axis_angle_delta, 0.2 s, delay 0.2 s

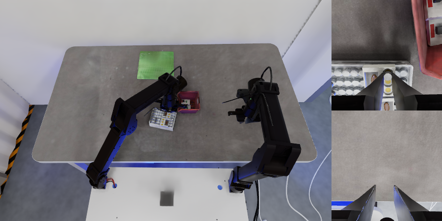R 250 -336 149, 0 0 -100, 2 -100 0, 24. L 353 -3 47, -1 0 -100, -21 -98 0, 11. Camera -158 -19 968, 49 3 -87, 3 -100 -2

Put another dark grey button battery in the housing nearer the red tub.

right position: 0.0 0.0 0.0; gripper: 2.3
left position: 0.2 0.2 1.0; rotation: -0.24 -0.28 0.93 0.6; gripper: 2.6
